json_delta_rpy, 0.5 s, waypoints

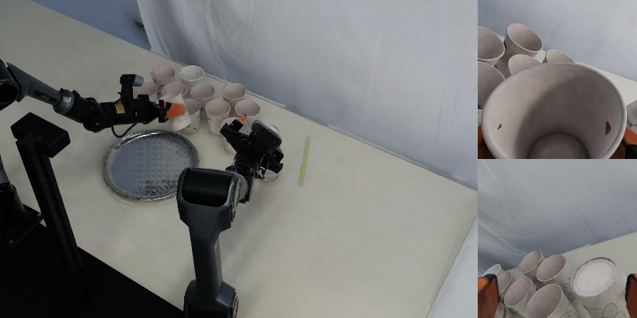R 419 -151 205, 93 30 -19, 17 -84 -52, 91. L 408 99 169, 84 -42 -34, -22 -83 51, 66. Camera -496 -666 1215, 59 36 -72, 53 -85 0

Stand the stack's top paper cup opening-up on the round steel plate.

{"right": {"position": {"x": -1.6, "y": -7.5, "z": -31.6}, "rotation": {"roll": -20.1, "pitch": 0.5, "yaw": 2.7}, "grip": 0.92}, "left": {"position": {"x": -9.9, "y": 0.9, "z": -17.0}, "rotation": {"roll": 18.2, "pitch": -3.2, "yaw": -3.5}, "grip": 0.60}}
